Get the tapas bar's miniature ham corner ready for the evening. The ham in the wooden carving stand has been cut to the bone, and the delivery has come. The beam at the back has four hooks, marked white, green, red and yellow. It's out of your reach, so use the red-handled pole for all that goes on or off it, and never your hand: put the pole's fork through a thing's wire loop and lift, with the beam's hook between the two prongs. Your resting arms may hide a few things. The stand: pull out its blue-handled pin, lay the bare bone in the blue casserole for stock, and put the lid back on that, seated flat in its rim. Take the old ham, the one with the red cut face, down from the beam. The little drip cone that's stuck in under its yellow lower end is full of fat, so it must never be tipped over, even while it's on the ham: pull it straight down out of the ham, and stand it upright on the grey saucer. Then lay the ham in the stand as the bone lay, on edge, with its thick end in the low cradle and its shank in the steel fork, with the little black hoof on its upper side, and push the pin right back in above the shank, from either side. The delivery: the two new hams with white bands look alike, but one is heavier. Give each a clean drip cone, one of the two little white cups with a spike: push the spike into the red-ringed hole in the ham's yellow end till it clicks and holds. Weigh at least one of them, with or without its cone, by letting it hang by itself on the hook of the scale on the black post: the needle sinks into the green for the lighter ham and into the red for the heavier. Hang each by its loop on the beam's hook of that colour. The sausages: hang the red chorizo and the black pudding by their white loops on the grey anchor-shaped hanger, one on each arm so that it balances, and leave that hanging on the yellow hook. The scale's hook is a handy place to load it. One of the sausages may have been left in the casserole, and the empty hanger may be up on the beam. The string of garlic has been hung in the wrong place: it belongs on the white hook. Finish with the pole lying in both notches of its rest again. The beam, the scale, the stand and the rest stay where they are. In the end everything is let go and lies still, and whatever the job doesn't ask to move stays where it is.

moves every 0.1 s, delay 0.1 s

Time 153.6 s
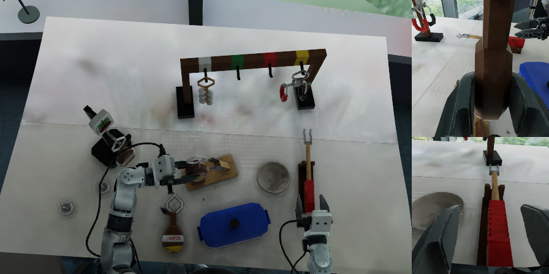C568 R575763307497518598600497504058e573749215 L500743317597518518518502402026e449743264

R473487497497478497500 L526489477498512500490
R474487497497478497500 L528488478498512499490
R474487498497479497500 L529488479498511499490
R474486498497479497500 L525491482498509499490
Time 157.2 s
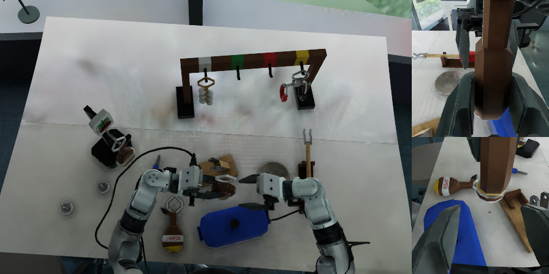C568 R524741302410544504505500600058e579728257 L516735304598518494494500400026e453742267

hold
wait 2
R492504501
R483507502
R479510501
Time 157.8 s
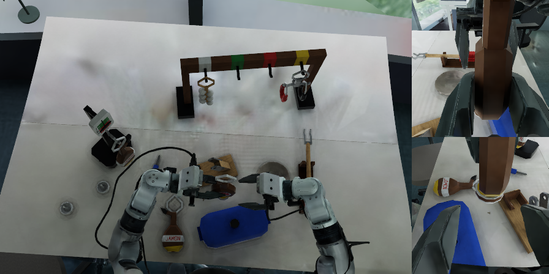C568 R523741303410544505505500600058e578729257 L516735304598518494494500400026e453742267

R481511500
R483510500
R483509499
R484508499
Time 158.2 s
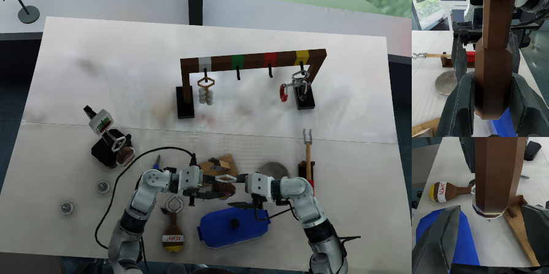C568 R517744304410543505505500600058e576731259 L516735304598518494494500400026e453742267

R484508499500500500500
R489506499
R494504498
R498503498500499500466
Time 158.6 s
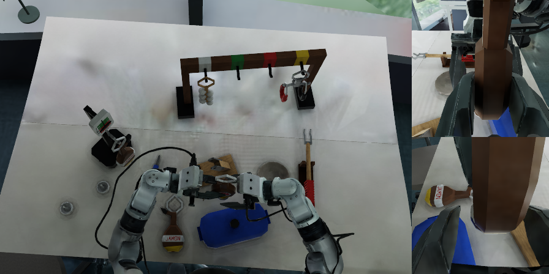C568 R513746304410543505506500600058e574732260 L516735304598518494494500400026e453742267

R498502498500499500466
R498502498500499500481
R498502498499499500490
R498502498499499500490
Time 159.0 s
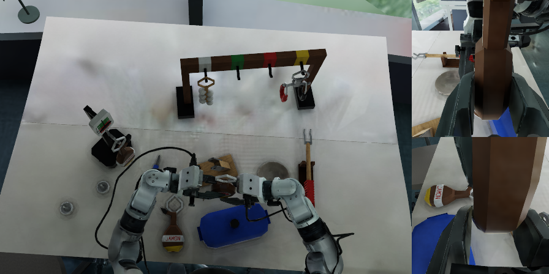C568 R513746304410543505506500600035e574732260 L516735304598518494494500400026e453742267

R498502498500499500490
R499506499
R499510499
R499513499
